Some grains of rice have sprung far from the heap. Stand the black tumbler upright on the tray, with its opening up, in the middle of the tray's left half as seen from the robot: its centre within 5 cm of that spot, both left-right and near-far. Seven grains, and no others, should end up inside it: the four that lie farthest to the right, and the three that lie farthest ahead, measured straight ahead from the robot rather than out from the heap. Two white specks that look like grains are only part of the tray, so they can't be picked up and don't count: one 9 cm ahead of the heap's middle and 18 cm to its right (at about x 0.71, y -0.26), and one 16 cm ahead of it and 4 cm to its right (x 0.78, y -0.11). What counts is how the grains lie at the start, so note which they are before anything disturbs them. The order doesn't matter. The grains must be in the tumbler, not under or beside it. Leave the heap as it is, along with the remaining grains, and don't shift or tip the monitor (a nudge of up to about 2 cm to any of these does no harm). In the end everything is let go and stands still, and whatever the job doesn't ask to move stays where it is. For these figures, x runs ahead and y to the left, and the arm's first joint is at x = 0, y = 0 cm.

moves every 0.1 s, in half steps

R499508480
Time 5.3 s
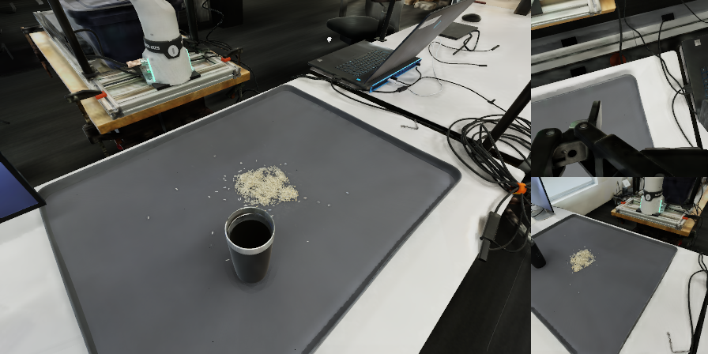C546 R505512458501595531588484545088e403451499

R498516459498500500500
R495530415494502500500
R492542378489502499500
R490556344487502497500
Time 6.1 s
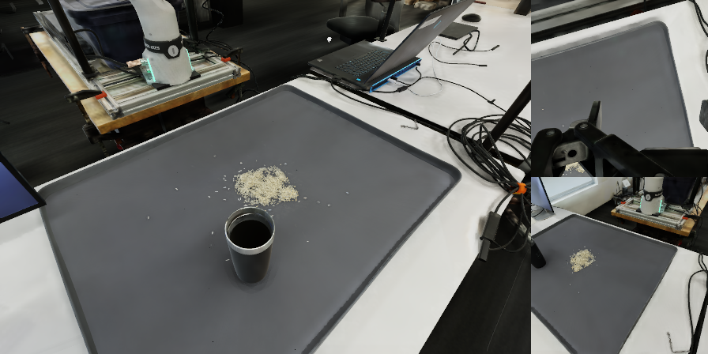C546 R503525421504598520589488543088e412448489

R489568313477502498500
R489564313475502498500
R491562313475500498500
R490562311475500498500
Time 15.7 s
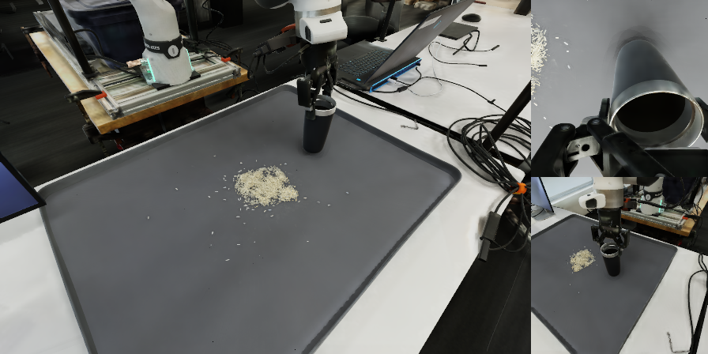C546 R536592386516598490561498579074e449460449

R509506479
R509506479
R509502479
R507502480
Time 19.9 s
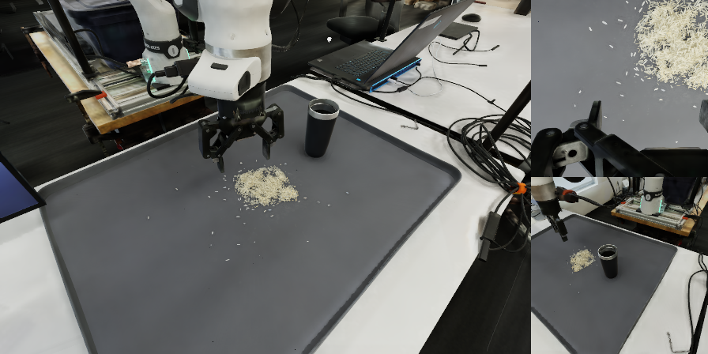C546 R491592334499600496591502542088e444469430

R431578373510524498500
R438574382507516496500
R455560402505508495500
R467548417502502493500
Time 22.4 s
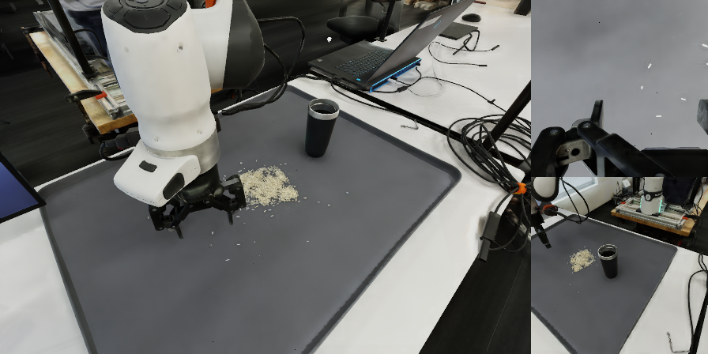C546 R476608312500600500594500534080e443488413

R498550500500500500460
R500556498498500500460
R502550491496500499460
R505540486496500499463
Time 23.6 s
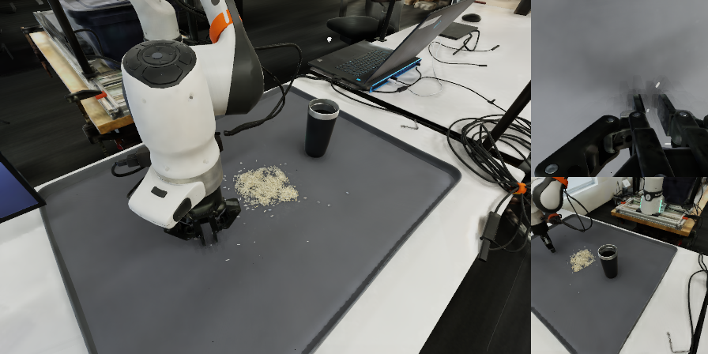C546 R476618313499600503594500534019e444493410

R503508489
R503508489
R502510491
R501508496
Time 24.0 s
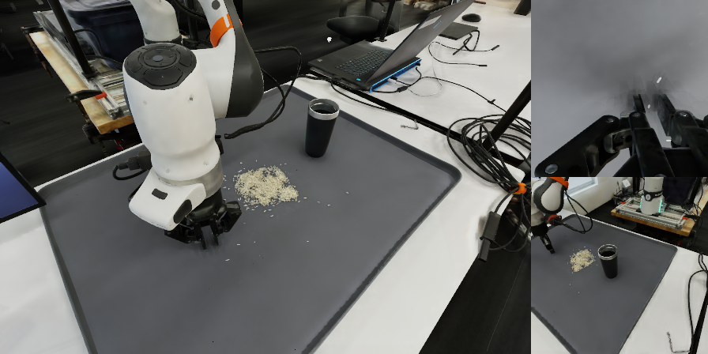C546 R476619312500600500594500534019e444494410

R500506500
hold
R500504500
R500506502
R500506502
R500506502
R500506502
R500506502
R499506502
R499506502
R499506502
R499506502
R499506502
R499506502
R499506502
R499506502
R499506502
R499504502500500502481
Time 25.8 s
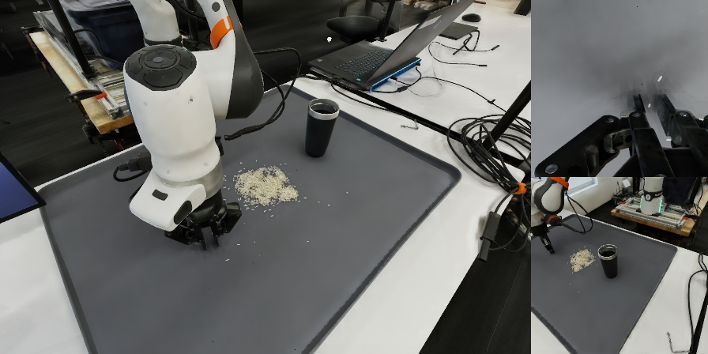C546 R476619311500600500594500534017e444494410

R499504502500500502481
R499504504502500501484
R499504504502500501494
R497504503
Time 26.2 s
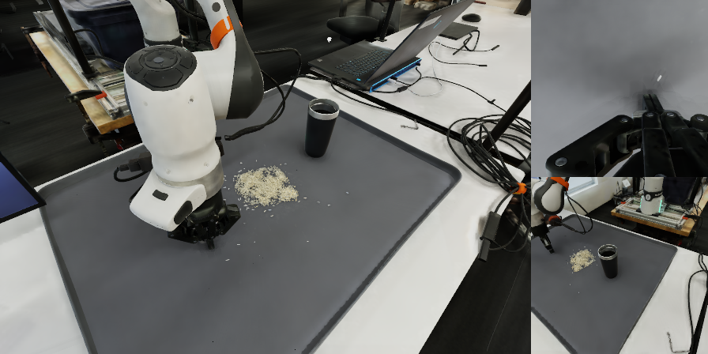C546 R477620311501600499594500534001e444493410

R497502503
R499488502
R499472504
R508440508
R519406512
R549386523502496501499
R573372537502492501499
R611376555503488503499
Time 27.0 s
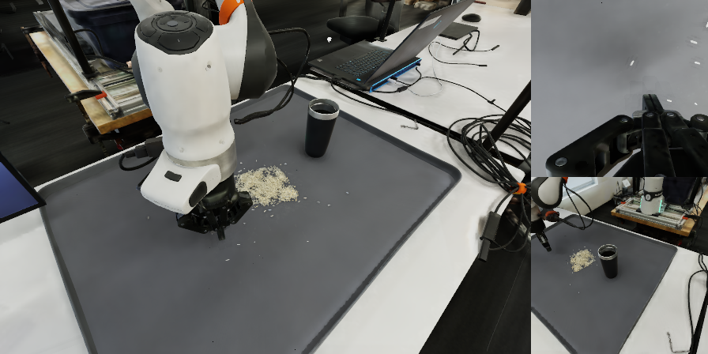C546 R485610312502600499593499537001e446490413

R635386570503484503499
R647396579503480505499
R649400578501478506499
R641398585502476508499
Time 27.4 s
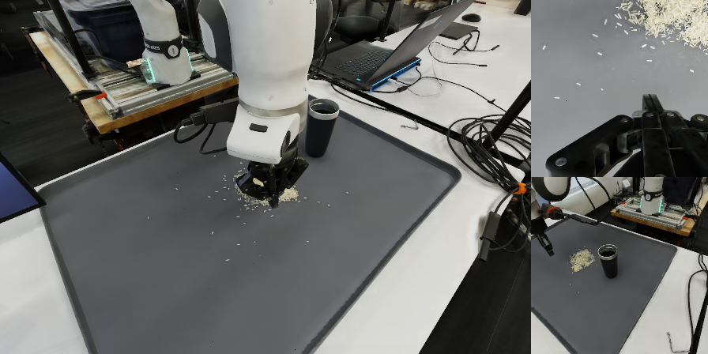C546 R510599324504600500587497549001e453485420

R631396589500476508499
R604394604500476508499
R581396618500478508499
R547400641498478509499
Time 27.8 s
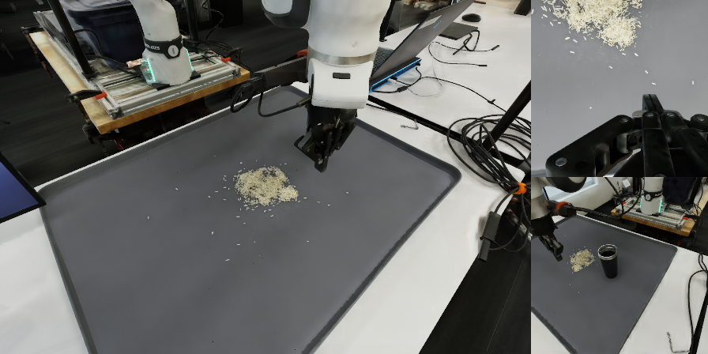C546 R531590339504600501579496561001e457481427

R518404664498480509499
R498416684498484509499
R490424692498488509499
R484442675496494507499
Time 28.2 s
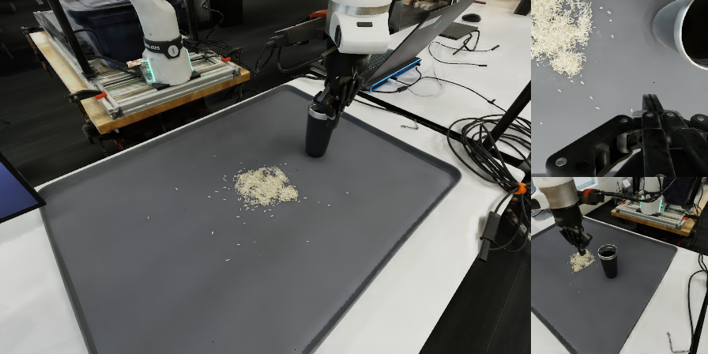C546 R538582364502600504573496569001e456470438

R481456655493500506499
R478466617491502504499
R476470586490504502499
R475484548492504502499
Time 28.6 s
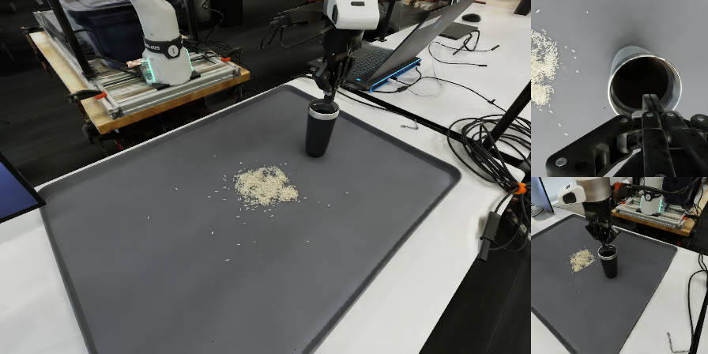C546 R539582383501600504571497570001e453463447

R476494520492504502499
R478508501492504502499
R482518494492504502499
R487524491492504502499
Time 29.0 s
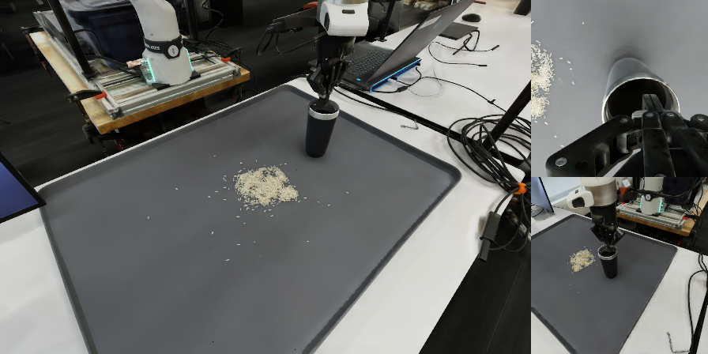C546 R537586386501600503571497570001e453462447

R491528488492504502499
R492522485492504502499
R494514485492504502499
R494500485492504502499
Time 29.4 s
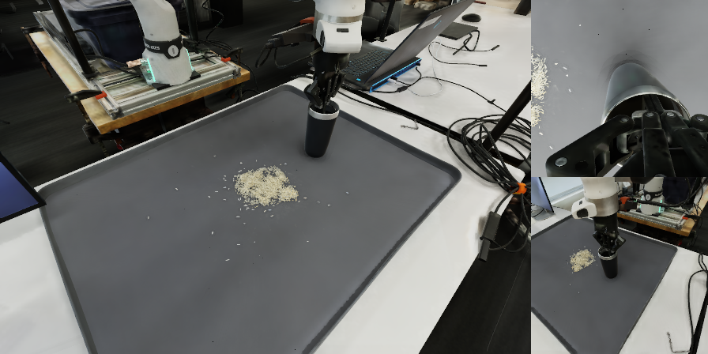C546 R537593387501600503571497570001e454464446

R494488485492504502499
R494480485494504501499
R494476485494504501499
R494474485494504501499
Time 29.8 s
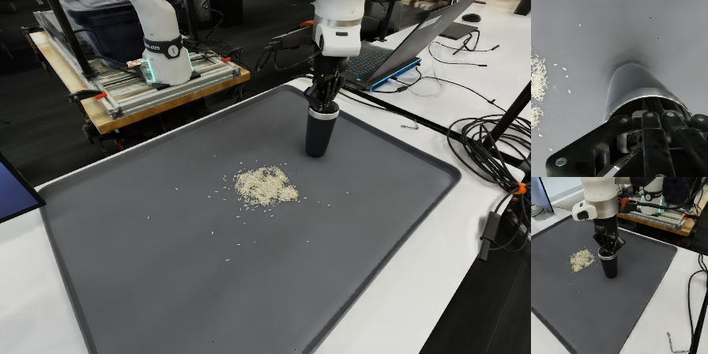C546 R537594386501600503572498569001e455465445

R494476485494504501499
R496478491
R497484495
R498492500
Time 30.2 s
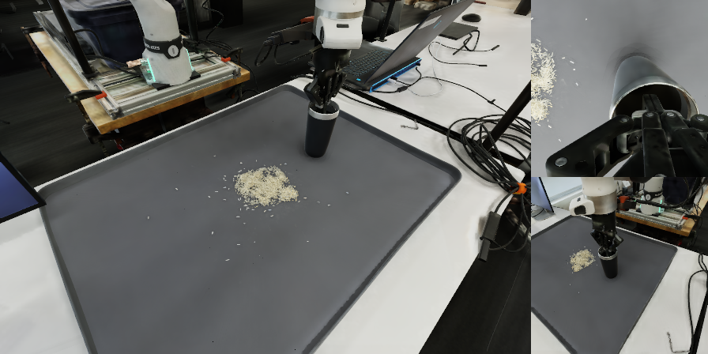C546 R537591384501600500573499568001e454464446

R497498503
R495502505
R495502505
R495502505
R495502505
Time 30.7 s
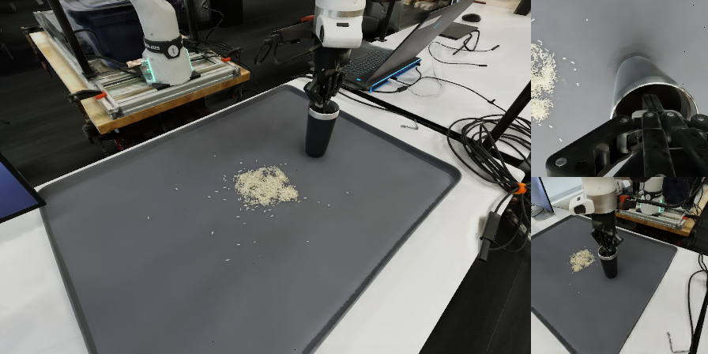C546 R536591384501600500573499568001e454463446

R497502503
hold
hold
hold
hold
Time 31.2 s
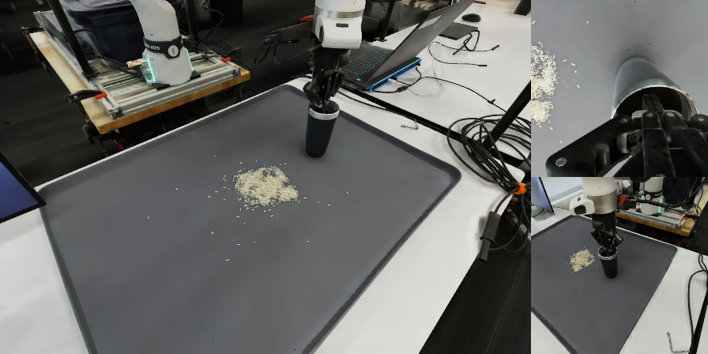C546 R536591385500600500573500568001e454463446

R500482502500500500518
R502464500500500500518
R500436498500500500516
R499414494500500500507
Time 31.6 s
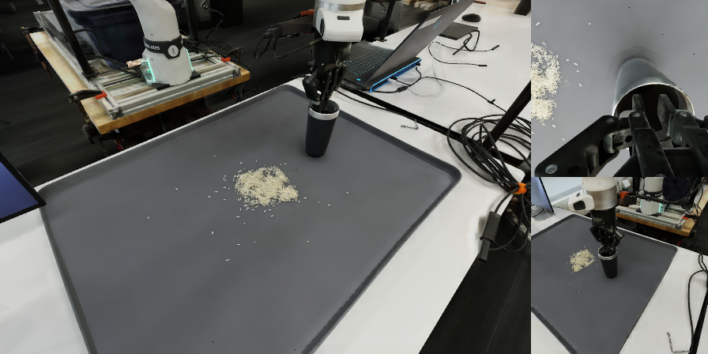C546 R535587385500600500573500568019e452462448

R486416477
R474430461500504500500
R448460433501508498500
R430482408501512498500
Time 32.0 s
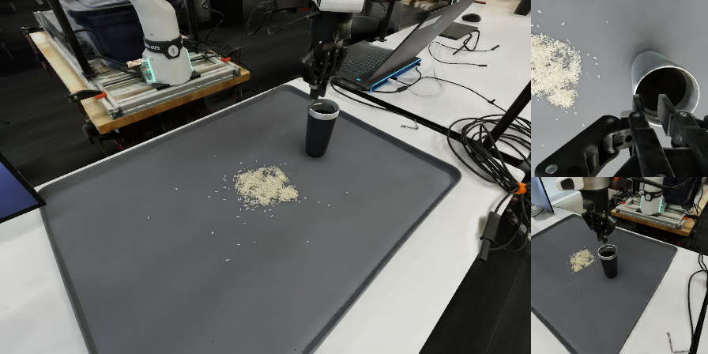C546 R530577379499600499576502566019e448459450

R409508384503516497500
R398524371503520497500
R395544369505524497500
R401560368505526495500
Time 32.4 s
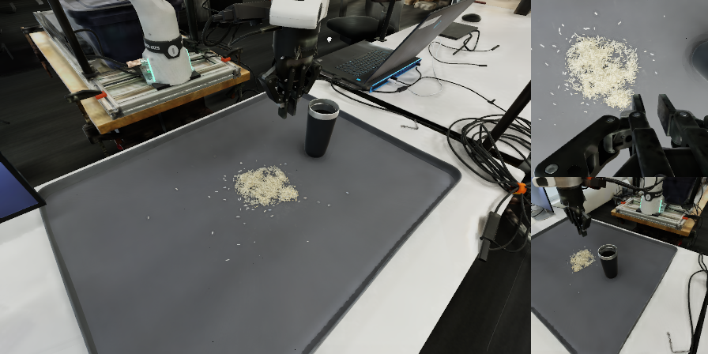C546 R511579361497600499583503556019e445460445

R409576366502528493500
R416586362500528492500
R420592359500526492500
R419594357500524492500
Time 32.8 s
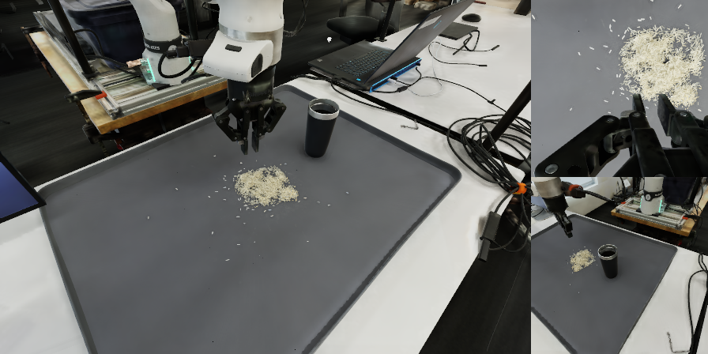C546 R493589344496600501591503542019e444465435

R421592357500518492500
R424592358498512490500
R442596374498506490500
R457602393496502491500
